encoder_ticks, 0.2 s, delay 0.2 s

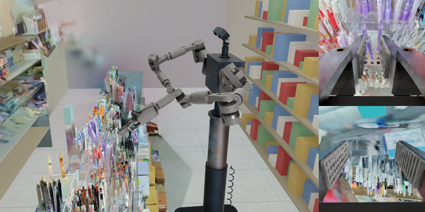R joints -17 91 -7 -93 27 105 -45, 485 -206 89, 77 -28 -58, 34 94 1, 57. L joints 38 22 -28 -119 -26 56 -87, 593 484 294, 82 0 -58, 0 -100 0, 17. Camera 556 1836 912, -10 -93 -34, -99 10 0
1856,3079,1964,984,2351,3242,1538,57,2478,2294,1728,696,1752,2681,1061,17

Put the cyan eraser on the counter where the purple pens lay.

done
